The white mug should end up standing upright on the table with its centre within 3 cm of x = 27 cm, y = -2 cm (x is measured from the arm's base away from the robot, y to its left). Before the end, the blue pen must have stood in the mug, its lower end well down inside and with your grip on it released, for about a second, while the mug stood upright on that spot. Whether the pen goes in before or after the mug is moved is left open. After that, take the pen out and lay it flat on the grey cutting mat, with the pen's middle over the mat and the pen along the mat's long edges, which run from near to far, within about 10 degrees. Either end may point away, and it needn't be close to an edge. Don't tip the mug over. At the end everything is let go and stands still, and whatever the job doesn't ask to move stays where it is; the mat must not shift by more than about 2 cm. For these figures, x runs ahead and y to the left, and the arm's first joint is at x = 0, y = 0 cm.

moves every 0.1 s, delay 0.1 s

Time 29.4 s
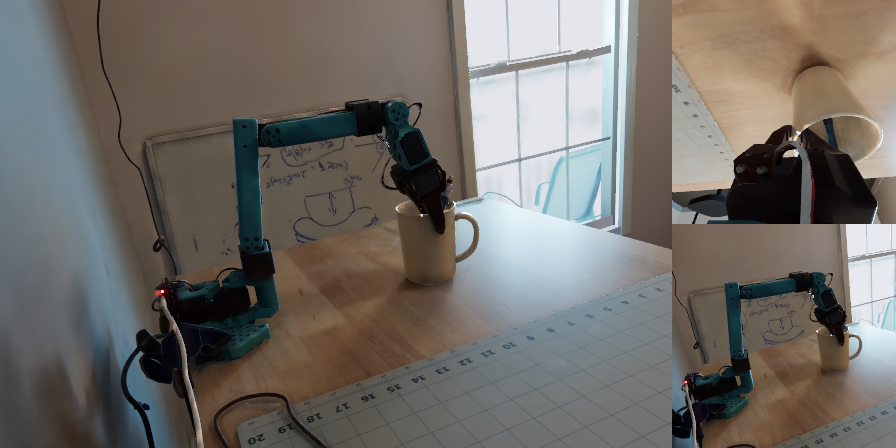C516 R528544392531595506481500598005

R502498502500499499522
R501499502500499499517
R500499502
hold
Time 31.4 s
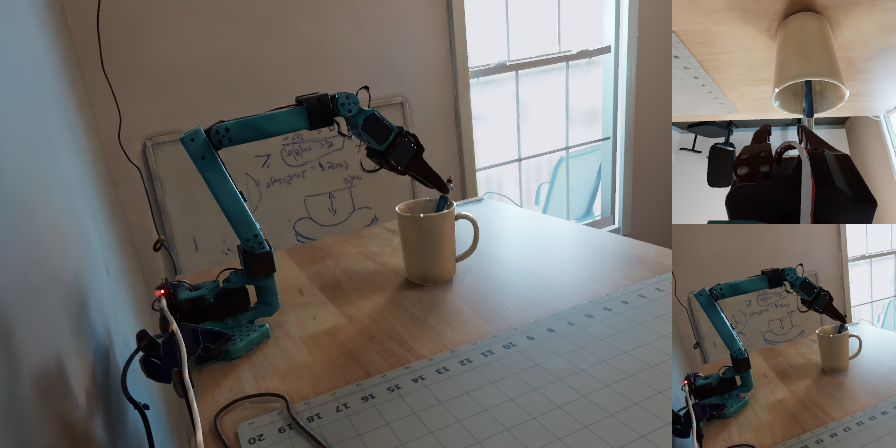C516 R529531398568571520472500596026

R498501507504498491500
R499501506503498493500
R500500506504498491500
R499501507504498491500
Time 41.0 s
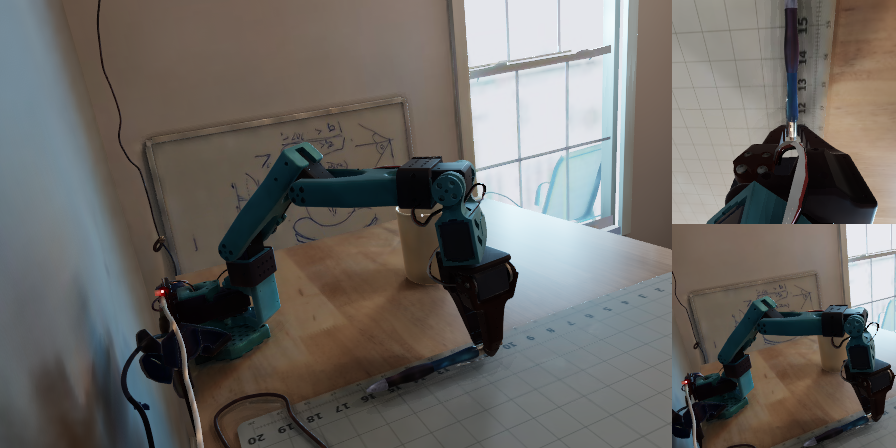C516 R527559348510599495471508595009

R498504498
R498506498
R498505498
R498502498
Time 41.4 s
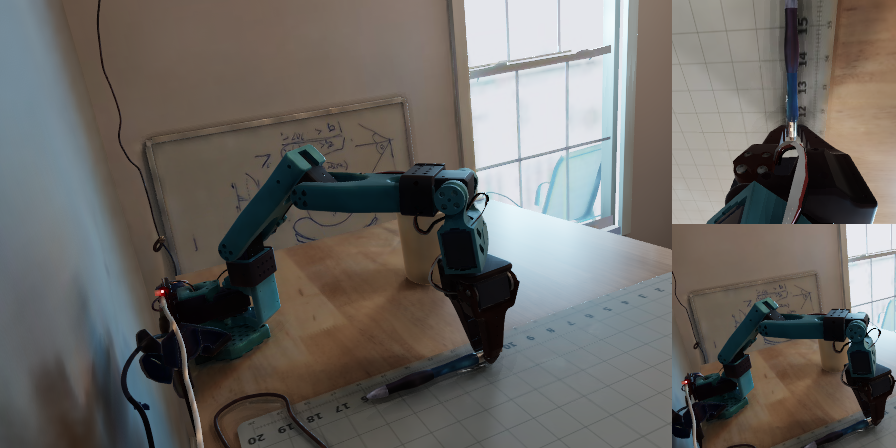C516 R527560348509599495471507595009

R498502498
R498502497
R499501497
R498501498
R497502498
R498502498
R498502498
R498502498
R498501498
R498501498
R499501498
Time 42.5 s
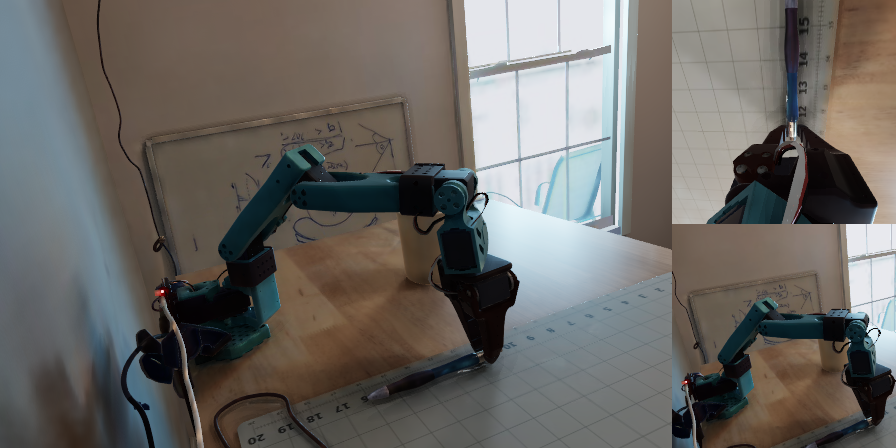C516 R527560348510599495470508595009

R499502498
R498502498500499501516
R498501498500499501516
R499501498500499501513
R499501498
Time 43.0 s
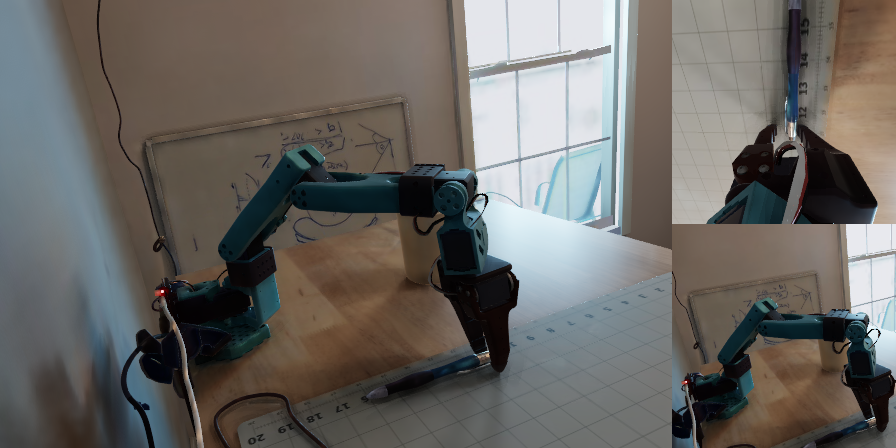C516 R527560348509599495470508595020

R499501498
R499500498
R499500498
R498494500500499500500
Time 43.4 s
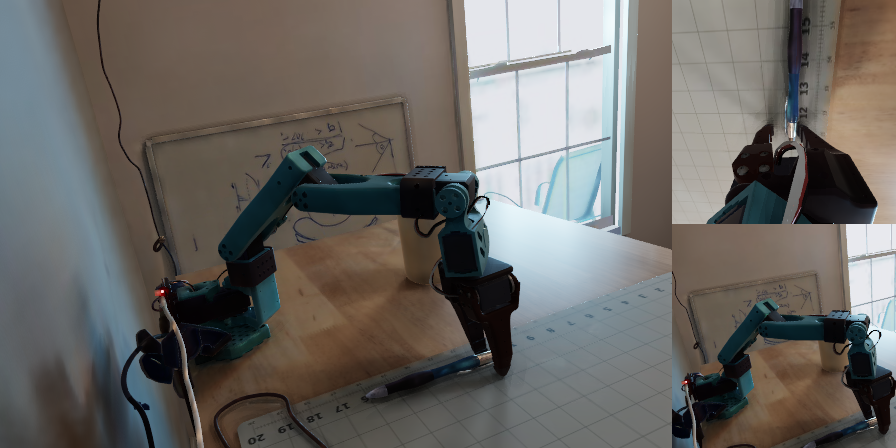C516 R527561348509599495470507595023

R497487501499498499500
R499474501497498495505
R499467501496498493505
R499468500496498493505
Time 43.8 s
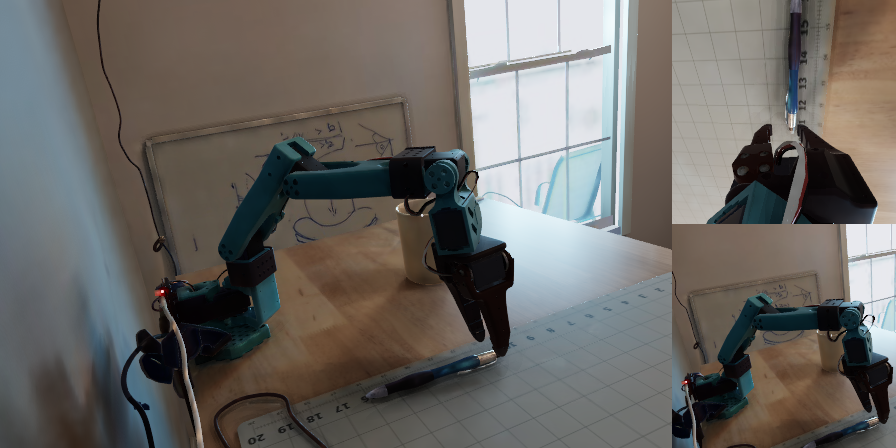C516 R527554348514599493470511595026

R499473500497498494500
R499485500498498497500
R500495500
hold
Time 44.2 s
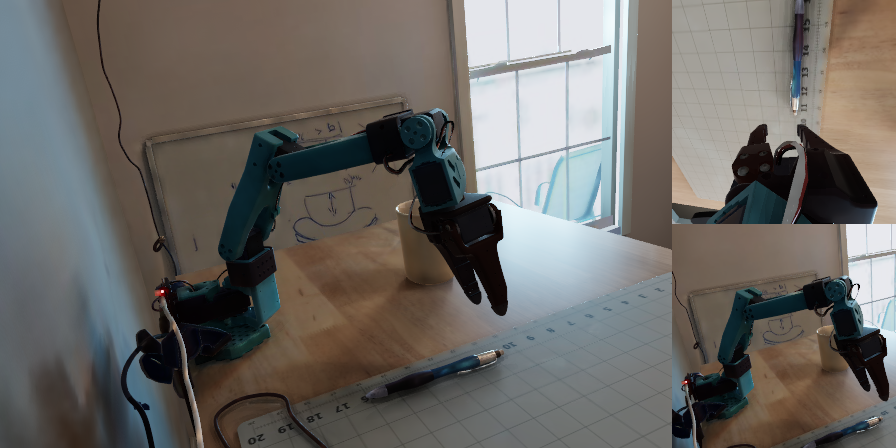C516 R527546348520597490471516594029

hold
hold
hold
hold
hold
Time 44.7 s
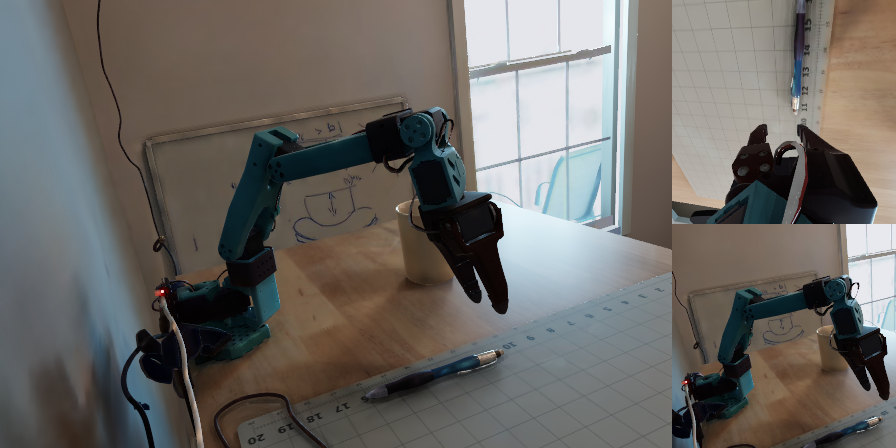C516 R527545348521597489470517594029

hold
hold
hold
hold
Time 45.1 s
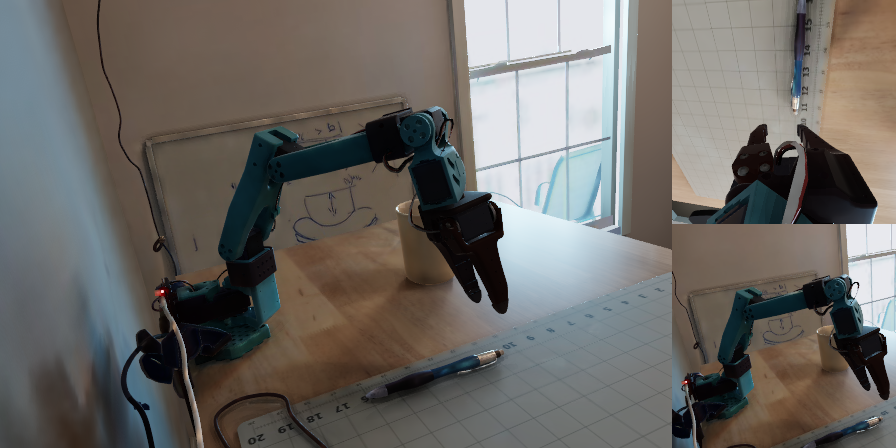C516 R527545348521597489470517594029

hold
hold
hold
hold
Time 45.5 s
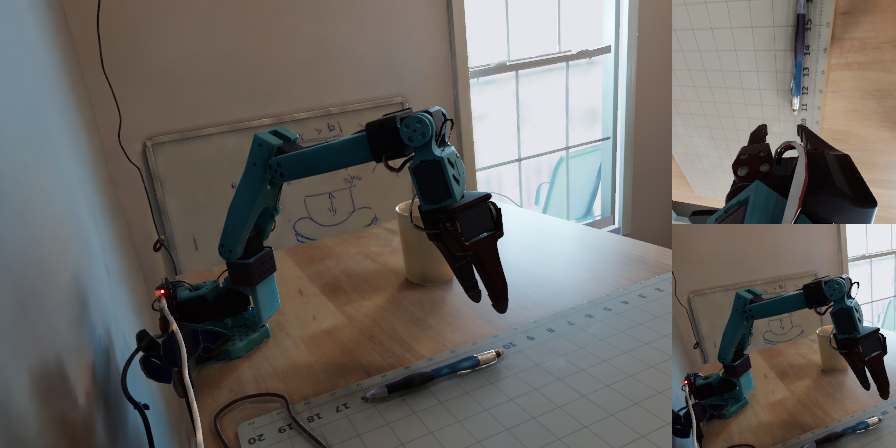C516 R527545348521597489470517594029

hold
hold
hold
hold
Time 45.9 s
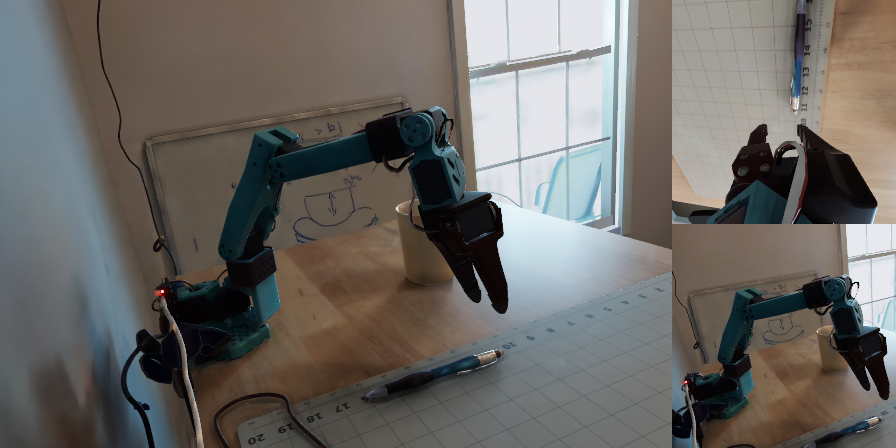C516 R527545348521597490470517594029

done
